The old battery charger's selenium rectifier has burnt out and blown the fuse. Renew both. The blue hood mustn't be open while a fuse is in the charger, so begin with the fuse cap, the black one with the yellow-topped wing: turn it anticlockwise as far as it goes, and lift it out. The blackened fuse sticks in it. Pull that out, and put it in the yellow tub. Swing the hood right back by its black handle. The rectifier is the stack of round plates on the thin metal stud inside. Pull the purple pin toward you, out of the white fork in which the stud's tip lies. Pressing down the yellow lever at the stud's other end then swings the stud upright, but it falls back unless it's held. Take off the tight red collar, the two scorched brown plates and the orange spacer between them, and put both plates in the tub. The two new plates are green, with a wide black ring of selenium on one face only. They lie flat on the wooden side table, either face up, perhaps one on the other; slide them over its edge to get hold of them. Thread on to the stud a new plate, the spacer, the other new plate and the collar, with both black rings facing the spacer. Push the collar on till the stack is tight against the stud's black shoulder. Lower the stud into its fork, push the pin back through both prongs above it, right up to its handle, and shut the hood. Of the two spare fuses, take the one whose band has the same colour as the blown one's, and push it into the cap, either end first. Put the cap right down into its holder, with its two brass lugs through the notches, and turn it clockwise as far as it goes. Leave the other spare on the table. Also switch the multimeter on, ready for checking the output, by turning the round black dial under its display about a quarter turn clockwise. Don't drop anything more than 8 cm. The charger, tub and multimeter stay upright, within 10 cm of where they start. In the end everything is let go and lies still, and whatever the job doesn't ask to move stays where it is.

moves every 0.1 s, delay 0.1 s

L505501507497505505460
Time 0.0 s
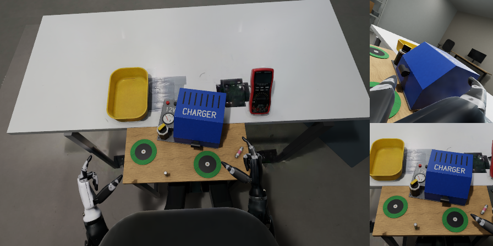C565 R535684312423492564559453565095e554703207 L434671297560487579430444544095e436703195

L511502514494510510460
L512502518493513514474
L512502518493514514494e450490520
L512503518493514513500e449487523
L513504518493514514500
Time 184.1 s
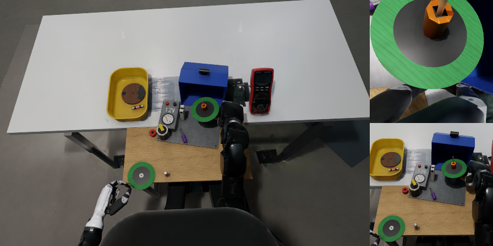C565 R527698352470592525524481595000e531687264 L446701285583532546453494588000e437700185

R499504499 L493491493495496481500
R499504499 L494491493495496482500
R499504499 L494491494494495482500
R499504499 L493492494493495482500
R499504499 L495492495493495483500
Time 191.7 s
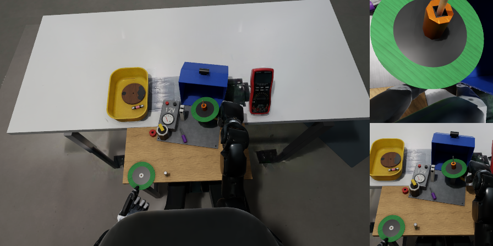C565 R527698352470592525524481595000e531687264 L451711288535483592506599516002e412692188

R500504499
R500504499
R500504499
R499504499
R499504499
R500504499
R499504499
R500504499
R500504499
R500504499
R500504499
R500504499
R500504499
R500504499
R500504499
R500504499
R500504499
R499504499 L500491500
R499504499 L500483500
R500504499 L499473500505500503500
R499504499 L496468500509501508500
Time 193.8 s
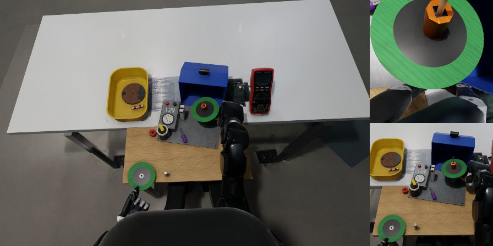C565 R527698352470592525524482595000e531687264 L452707287535483592506599516002e412692188

R500504499 L499471500512501512500
R500504499 L503477499513502514500
R499504499 L506483498514502513500
R500504499 L507484498514503512500
R500504499 L506485498514502512500e501499496
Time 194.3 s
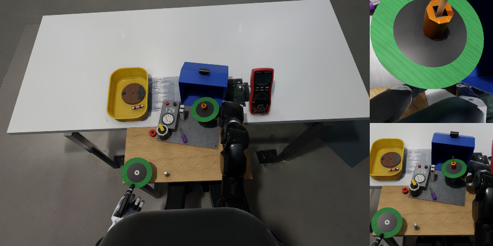C565 R527698352470592525524482595000e531687264 L451695287542472586484591538002e412691186

R499504499 L505484499514502513500
R500504499 L506485500514502513500
R500504499 L506486501514502513500
R499504499 L507487502514502513500
R500504499 L508486503514501513500
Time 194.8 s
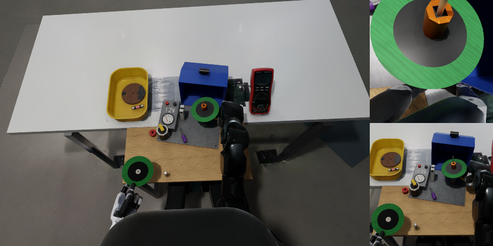C565 R527698352470592525524482595000e531687264 L453687287553463576465572559002e413692185

R500504499 L509487506514501513500
R500504499 L511488508515501513500
R499504499 L512489510515501513500
R500504499 L513490511514501513500
R500504499 L514490513514501514500
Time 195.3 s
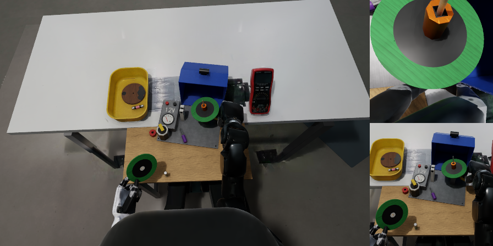C565 R527698352470592525524482595000e531687264 L457682289563460566450545574002e416694189

R500504499 L515490514514501514500
R500504499 L517492516514500514500
R499504499 L517493518514500515500
R500504499 L518493520513500515500
R500504499 L517492521513500516500
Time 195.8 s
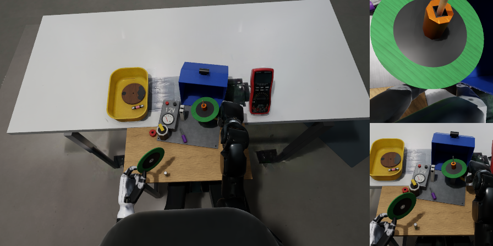C565 R527698352470592525524482595000e531687264 L464679296573464558442512580002e419699198

R500504499 L517492521512500516500
R499504499 L517492522512500516500
R500504499 L516492522512499517500
R499504499 L515491523511499517500
R499504499 L514490523510499517500
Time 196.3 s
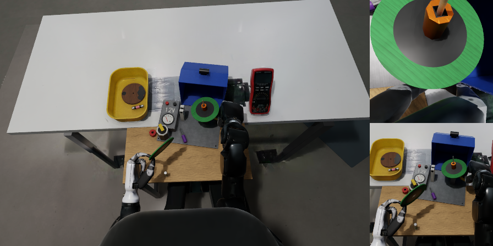C565 R527698352470592525524482595000e531687264 L470675306581476554442478578002e420702212

R499504499 L514489523510499517500
R499504499 L515488523511499517500
R499504499 L516488524511498518500e503498534
R499504499 L517488524511498518500e504497534
R499504499 L518487524511499517500
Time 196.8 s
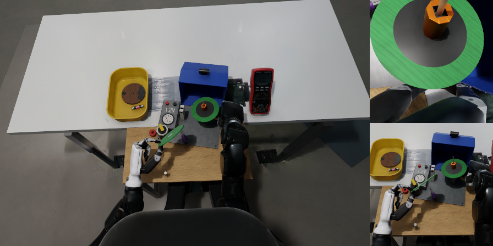C565 R527698352470592525524482595000e531687264 L477671317584492554450448569002e420701227

R499504499 L520486524512499517500
R499504499 L522486523512499517500
R499504499 L523487523512499516500
R499504499 L525487523512500516500
R499504499 L525487522513499516500
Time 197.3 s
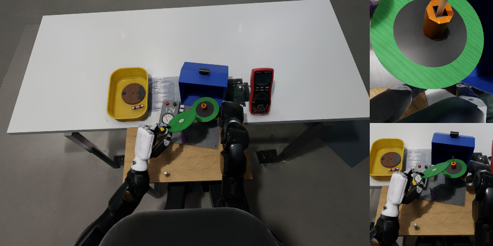C565 R527698352470592525524482595000e531687264 L485665327582504557467423554002e421698244

R499504499 L526486521514499516500
R499504499 L524490522514499515500
R499504499 L522494523514499515500e512487531
R500504499 L514497515508500509500e509492519
R499504499 L510500514506500507500
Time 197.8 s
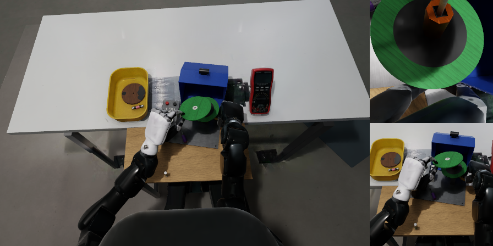C565 R527698352470592525524482595000e531687264 L496662337579513560488407535002e424692258

R500504499 L508504515508499509500
R500504499 L509504516508499510500
R499504499 L507501511505500506500
R500504499 L505502508503500503500
R499504499 L505504506503500502500
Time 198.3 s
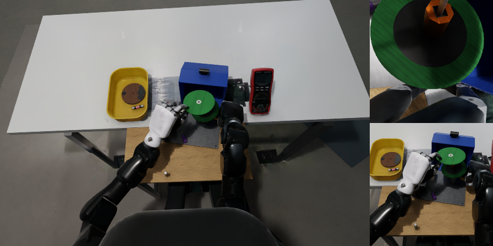C565 R527698352470592525524482595000e531687264 L498663343576516563499403526002e426689264

R499504499 L505505506502501502500
R499504499 L505504506501501502500
R499504499 L504504506502500502500
R499504499 L505504505502500502500
R499504499 L505504504
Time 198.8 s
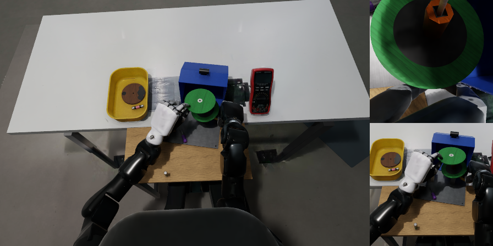C565 R527698352470592525524482595000e531687264 L499666346575517564502403523002e428688266

R499504499 L503500502
R499504499 L502499501
R499504499 L502498501
R499504499 L502498501
R499504499 L502499500
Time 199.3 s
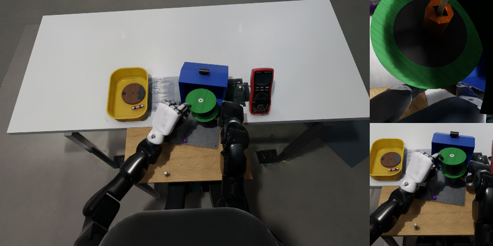C565 R527698352470592525524482595000e531687264 L500667346575517564503403523002e428687267

R499504499
R499504499
R499504499
R499504499
R499504499
R499504499
R499504499
R499504499
R500504499 L502502502
R499504499 L504504503
R500504499 L504505503
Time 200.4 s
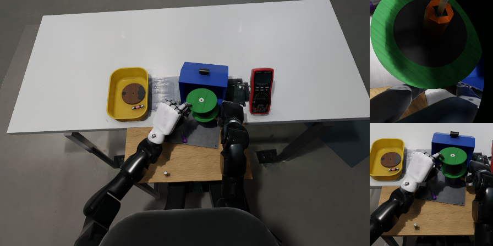C565 R527698352470592525524482595000e531687264 L501667347575517564503403522002e429687268

R499504499 L502505503
R500504499 L500504503
R499504499 L500504503
R500504499 L500504503
R499504499 L500504503
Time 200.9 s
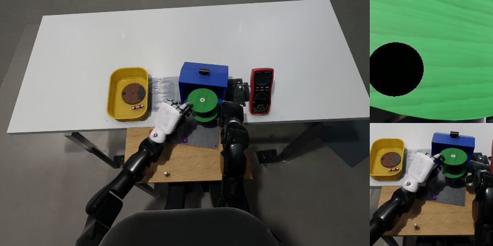C565 R527698352470592525524482595000e531687264 L501669348575517563503403522002e431687268

R499504499 L500506501
R500504499 L501507500
R499504499 L501507499
R500504499 L500508499
R500504499 L500506499
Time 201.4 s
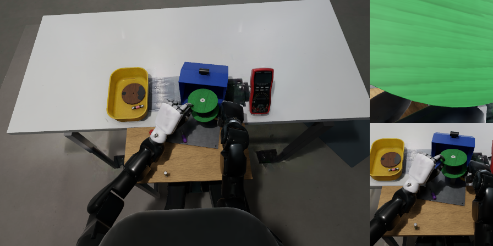C565 R527698352470592525524482595000e531687264 L502671349576516564502402521002e432687269

R500504499 L500505499
R500504499 L500505500
R500504499 L500504500
R500504499 L500504500
R500504499 L500503499
R500504499 L500503500
R500504499
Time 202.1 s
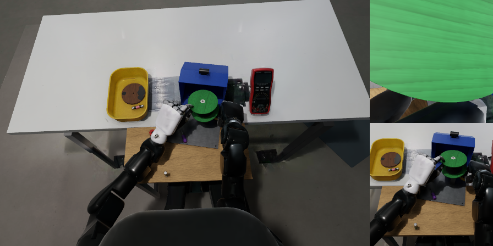C565 R527698352470592525524482595000e531687264 L502672348576516563503402522002e432687268

R500504499
R500504499
R500504499
R500504499
R499504499
R500504499 L501503500
R499504499 L501507499
R500504499 L502509499
R499504499 L501507500
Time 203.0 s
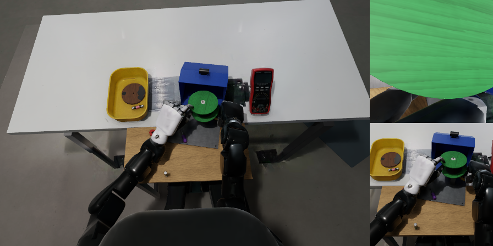C565 R527698352470592525524482595000e531687264 L502674348575517563503402522002e432688268

R499504499 L501506500
R500504499 L501507499
R499504499 L501509499
R499504499 L501509499
R499504499 L501505499
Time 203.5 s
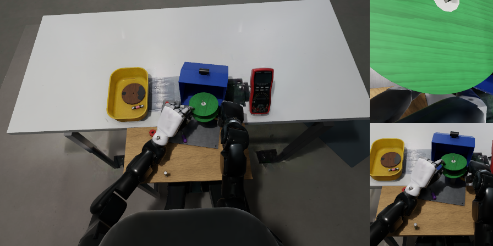C565 R527698352470592525524482595000e531687264 L502677348575517563503403522002e434688268

R499504499 L500502500
R500504499
R499504499
R499504499
R500504499
R499504499
R499504499
R500504499
R499504499
R500504499
R500504499
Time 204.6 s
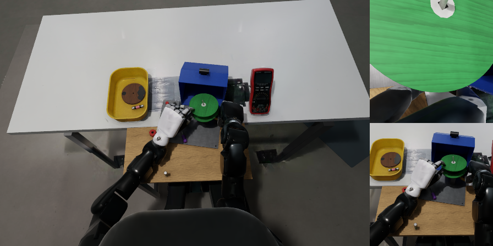C565 R527698352470592525524482595000e531687264 L503678348575517563503403522002e434688268

R500504499
R499504499 L500500500500500501522
R500504499 L500500500500500501522
R500504499 L500500500500500500514
R500504499 L501500499500500500505
R499504499
R499504499
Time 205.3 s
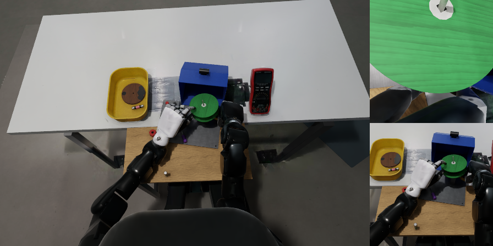C565 R527698352470592525524482595000e531687264 L503678348576517563503403522015e434688268

R499504499
R499504499
R499504499
R499504499 L490502492
R499504499 L480503483498500500500
R499504499 L474503484490497500500
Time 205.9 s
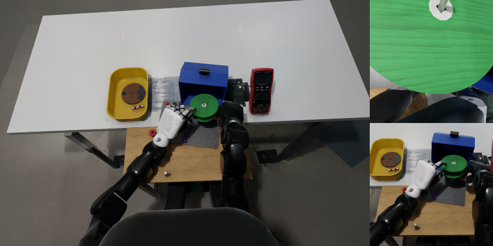C565 R527698352470592525524482595000e531687264 L502677346576517563503402522015e432689266

R499504499 L474501488483494499500
R499504499 L476495490483494498500
R500504499 L477494492483494498500
R499504499 L476495496482494498500
R500504499 L476494496483494498500
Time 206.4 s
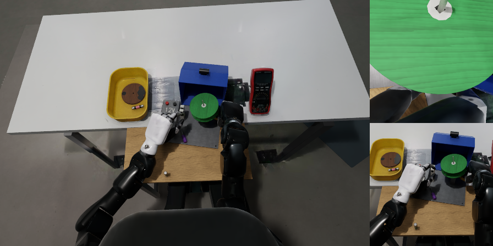C565 R527698352470592525524482595000e531687264 L491678341571534562499413549016e422692256

R500504499 L475495496483494499500
R499504499 L475496496483494499500e498505488
R500504499 L474497496483495500500e502507489
R499504499 L473498497483494499500
R500504499 L473502496483494500500
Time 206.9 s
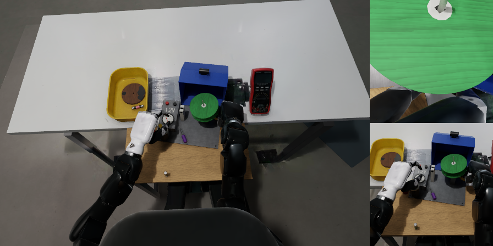C565 R527698352470592525524482595000e531687264 L479678339564554555493433574016e418694251

R500504499 L473505495483495501500
R500504499 L471513496483494501500e519511493
R500504499 L474521497482494500500e521511494
R500504499 L487514498489497499500
R499504499 L491512501490496497500
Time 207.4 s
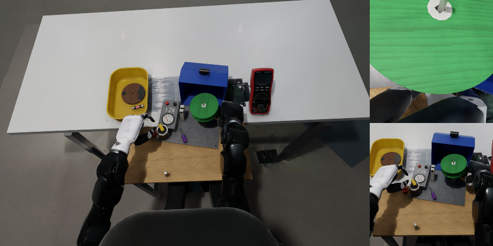C565 R527698352470592525524482595000e531687264 L466684337558570542487457590016e423696249

R499504499 L491518502486495497500e523506504
R499504499 L491523504482494495500
R499504499 L494520505484494494500
R499504499 L497511505490496496500e524502508
R499504499 L499509504491497496500
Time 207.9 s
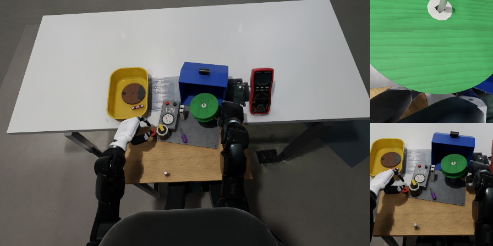C565 R527698352470592525524482595000e531687264 L461694337558576529477481596016e432698251

R499504499 L500510503490497496500
R499504499 L497510504490497497500e517498510
R499504499 L499505504495498497500
R499504499 L502503503498500498500
R499504499 L502505502
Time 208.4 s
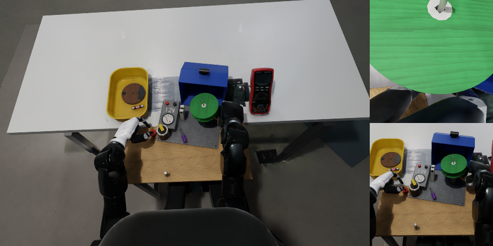C565 R527698352470592525524482595000e531687264 L460699338561577521472496596016e439698254

R499504499 L501506502499500500500e522501501
R499504499 L501507502e527502502
R499504499 L505506501498500497500
R499504499 L503505501
R499504499 L500502502
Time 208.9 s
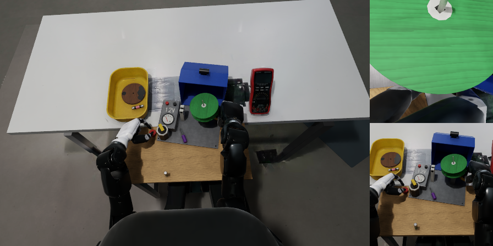C565 R527698352470592525524482595000e531687264 L460702338561577519472499596016e446699254

R499504499 Le509499502
R499504499 Le509499502
R499504499 L503498501
R499504499 L502499501
R500504499
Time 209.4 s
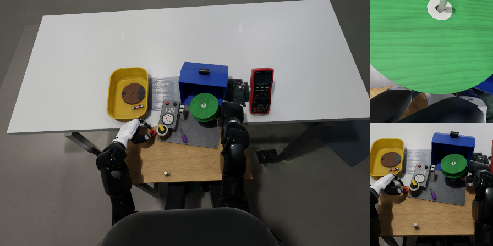C565 R527698352470592525524482595000e531687264 L460703338561577519472499596016e447699254

R499504499
R499504499
R499504499
R499504499
R499504499
R499504499
R499504499
R499504499 L501500500500500500524
R500504499 L500500500500500500524
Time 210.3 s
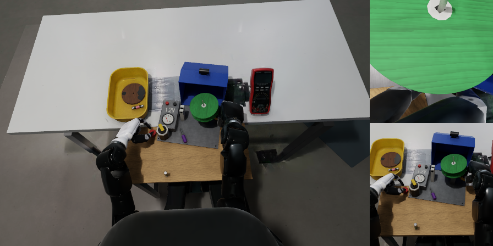C565 R527698352470592525524482595000e531687264 L460703338561577519472499596021e448699254

R499504499 L500500500500500500515
R500504499 L500500500500499500505
R500504499
R499504499
R500504499
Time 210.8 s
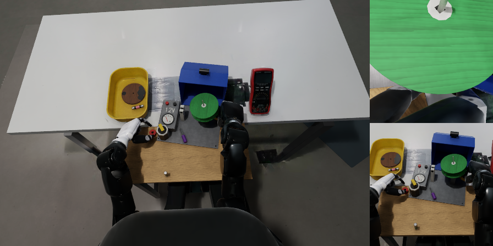C565 R527698352470592525524482595000e531687264 L460703338561577519472499596036e448699254

R500504499 L500505500
R500504499 L500509500
R499504499 L501511500
R500504499 L501509498e510501498
R500504499 L501507498e511501498
R499504499 L501508499
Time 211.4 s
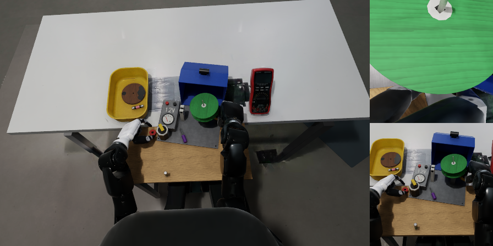C565 R527698352470592525524482595000e531687264 L460705339561577520471498596036e450699253

R500504499 L501509500
R500504499 L500510499
R500504499 L500508499
R500504499 L500505499
R499504499 L500502499
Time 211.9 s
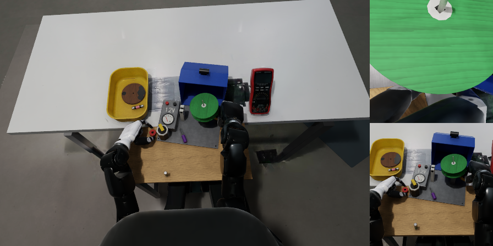C565 R527698352470592525524482595000e531687264 L460708339561577519471499596036e451699252

R500504499
R500504499
R500504499
R500504499
R500504499
R499504499
R500504499
R500504499
R500504499
R500504499
R500504499
R499504499 L499500501500500501471
R500504499 L498500502500500501471
R500504499 L498499502500500500485
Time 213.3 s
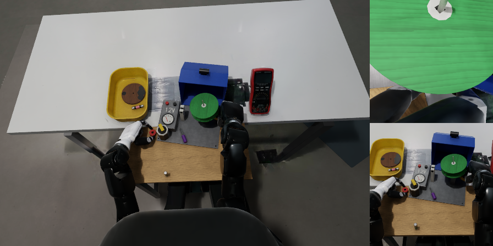C565 R527698352470592525524482595000e531687264 L460709338561577519471499596026e451700252

R499504499 L498500501500500500490
R500504499 L499493501500500500490
R499504499 L499486501500500500490
R500504499 L495464500503504500490
R500504499 L489446499507507500490
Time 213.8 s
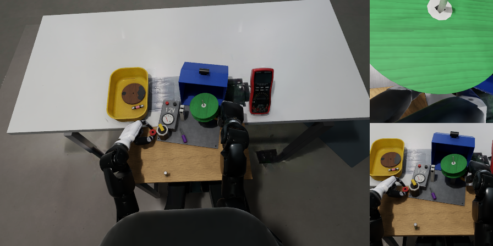C565 R527698352470592525524482595000e531687264 L461706338562576518473500596024e450699254

R499504499 L488442506513510501490
R500504499 L492448511515512501490
R500504499 L511457518514513500490
R499504499 L527462524512511499490e491484524
R499504499 L536470523508509497490e498485522
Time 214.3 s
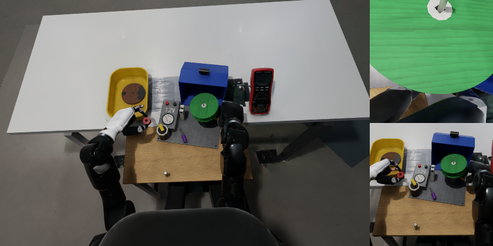C565 R527698352470592525524482595000e531687264 L461683342567571521491480598024e443694263

R499504499 L535479518504507498490
R499504499 L530482517502504498490
R499504499 L521486511502503499490
R500504499 L524485509500503499490e505489514
R499504499 L527484510498503498490e507486516
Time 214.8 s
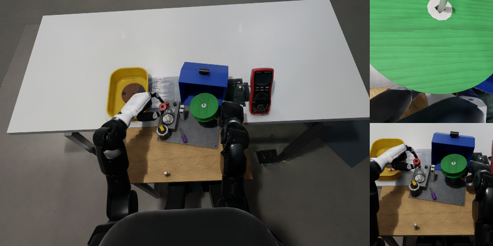C565 R527698352470592525524482595000e531687264 L475674350571568518500474597024e445688271

R500504499 L533480510498505498490
R499504499 L522484507499503499490
R500504499 L531480504495504499490
R500504499 L542474503490505498490
R500504499 L546472499490507499490
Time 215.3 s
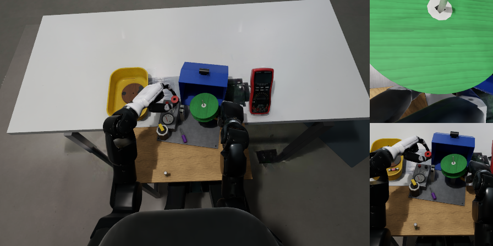C565 R527698352470592525524482595000e531687264 L488667353574566510504481598024e450681277

R500504499 L538477495493506500490
R500504499 L527487495493504500490
R500504499 L521491496494503500490
R500504499 L517492497495503500490
R500504499 L510494498497502500490e513492503
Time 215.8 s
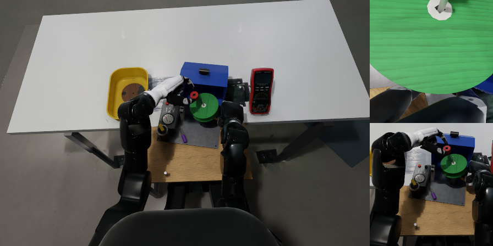C565 R527698352470592525524482595000e531687264 L503660351576565496512493599024e458672284

R500504499 L507501499e512496501
R500504499 L508504500498501500490
R500504499 L507506501
R499504499 L505505502498501500490
R499504499 L505504501
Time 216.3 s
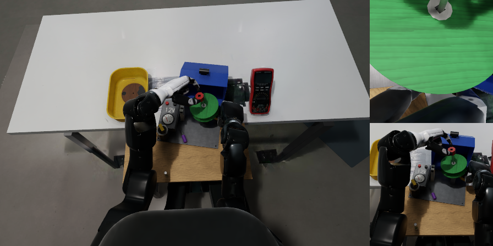C565 R527698352470592525524482595000e531687264 L507661351576565491514497599024e462671285

R499504499 L506504501498501500490
R499504499 L506503501
R499504499 L504501501
R500504499 L502498500
R500504499 L501498500
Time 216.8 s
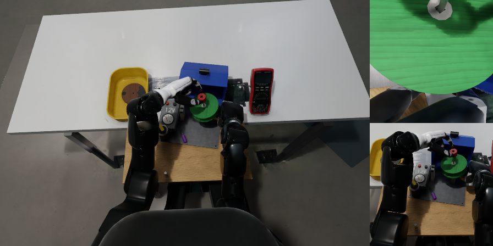C565 R527698352470592525524482595000e531687264 L509663351576565489514499599024e463671285

R499504499 L501498500
R500504499 L501498500
R500504499 L501498500
R500504499
R500504499
R500504499
R500504499
R500504499
R500504499
R500504499
R499504499 L498506500
R500504499 L497510500
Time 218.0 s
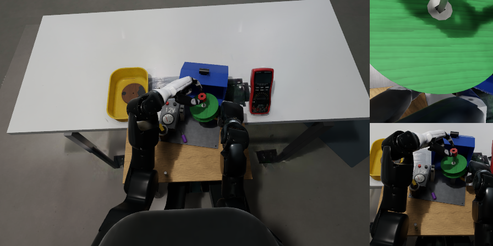C565 R527698352470592525524482595000e531687264 L509663351576565490515499599024e463671285

R500504499 L498510500
R500504499 L498509501
R500504499 L499507502
R500504499 L500507503
R500504499 L499508502
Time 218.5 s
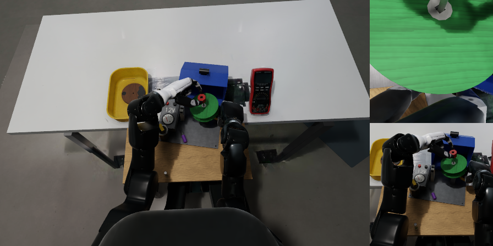C565 R527698352470592525524482595000e531687264 L509665352575565490515498599024e463672284

R500504499 L499507502
R500504499 L499507502
R500504499 L499507501
R500504499 L500508500
R500504499 L500507500
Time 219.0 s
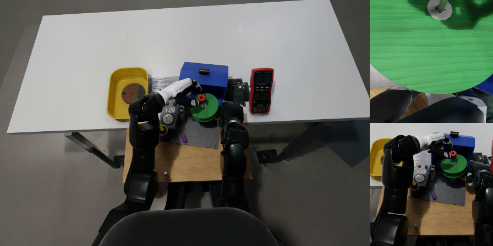C565 R527698352470592525524482595000e531687264 L509667353575565490515498599024e463672284

R500504499 L501507499
R500504499 L500505499
R500504499 L499504499
R500504499 L499503500
R500504499 L499502500
